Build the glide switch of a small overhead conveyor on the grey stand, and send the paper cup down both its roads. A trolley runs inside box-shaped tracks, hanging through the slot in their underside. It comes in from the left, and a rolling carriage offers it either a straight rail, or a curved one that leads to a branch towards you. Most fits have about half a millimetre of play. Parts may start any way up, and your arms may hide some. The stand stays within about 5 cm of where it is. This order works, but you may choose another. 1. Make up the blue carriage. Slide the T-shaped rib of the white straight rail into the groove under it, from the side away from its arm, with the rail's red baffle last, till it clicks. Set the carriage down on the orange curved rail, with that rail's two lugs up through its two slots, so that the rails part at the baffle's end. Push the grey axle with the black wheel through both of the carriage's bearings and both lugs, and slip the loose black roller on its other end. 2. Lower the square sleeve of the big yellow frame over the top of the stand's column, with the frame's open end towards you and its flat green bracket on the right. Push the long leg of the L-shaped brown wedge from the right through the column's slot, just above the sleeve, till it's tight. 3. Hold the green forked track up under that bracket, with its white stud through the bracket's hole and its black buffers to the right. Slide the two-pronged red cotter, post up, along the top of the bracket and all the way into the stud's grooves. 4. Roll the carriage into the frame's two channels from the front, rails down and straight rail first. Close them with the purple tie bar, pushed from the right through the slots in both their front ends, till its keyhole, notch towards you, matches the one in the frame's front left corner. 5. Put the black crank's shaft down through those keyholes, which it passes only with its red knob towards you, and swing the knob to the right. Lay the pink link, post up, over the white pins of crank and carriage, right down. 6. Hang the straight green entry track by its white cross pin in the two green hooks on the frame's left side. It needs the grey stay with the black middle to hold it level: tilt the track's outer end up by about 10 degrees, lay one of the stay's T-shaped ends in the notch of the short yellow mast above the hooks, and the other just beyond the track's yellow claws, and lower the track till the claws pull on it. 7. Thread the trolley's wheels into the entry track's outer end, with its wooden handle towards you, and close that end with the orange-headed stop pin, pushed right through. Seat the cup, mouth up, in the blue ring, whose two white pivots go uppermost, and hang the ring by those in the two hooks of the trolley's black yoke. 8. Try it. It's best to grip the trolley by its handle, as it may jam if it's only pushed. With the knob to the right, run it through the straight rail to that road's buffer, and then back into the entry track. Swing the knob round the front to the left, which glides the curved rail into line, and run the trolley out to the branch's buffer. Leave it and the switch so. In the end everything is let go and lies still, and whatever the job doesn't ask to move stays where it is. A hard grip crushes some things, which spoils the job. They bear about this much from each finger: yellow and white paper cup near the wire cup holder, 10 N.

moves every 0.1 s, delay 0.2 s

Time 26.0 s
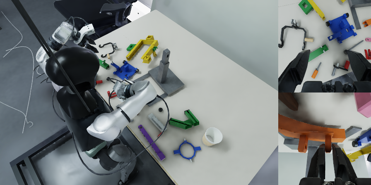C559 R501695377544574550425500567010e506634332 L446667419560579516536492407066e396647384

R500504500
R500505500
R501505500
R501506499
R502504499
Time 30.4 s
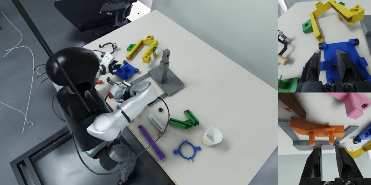C559 R499692370543577547434491574020e509633327 L475691414564538567571507430026e413687358

R514487477511523525500 L509501491501498494500
R521482471513526524500 L510504492501499495500
R521479468514526522500 L510507493500499496500
R525480467513528519500 L511507493500500496500
R523485468512527518500 L511507492500500496500
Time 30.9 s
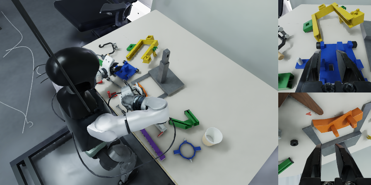C559 R510686358535583543476463590020e518634309 L476692413562532572575503434026e414688352

R527496473509529519500 L511508491501500497500
R529505478506530520500 L511508490501501497500
R529508481506530521500 L512507489501501497500
R531507478507531520500 L513507489501502496500
R530505475508531519500 L512507489501502497500
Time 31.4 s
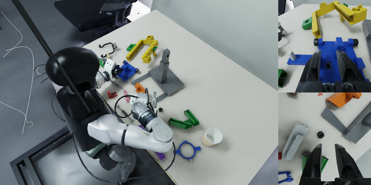C559 R523687344529589536531455584020e519635287 L477696412560529575578502437026e415689349

R529503475509532519500 L511508488500503498500
R528500472510533518500 L509508488498503500500
R527499471511533517500 L509509488496503500500
R525495469513533516500e485493478 L508509488496504500500
R524491469515533515500 L508509489496504501500
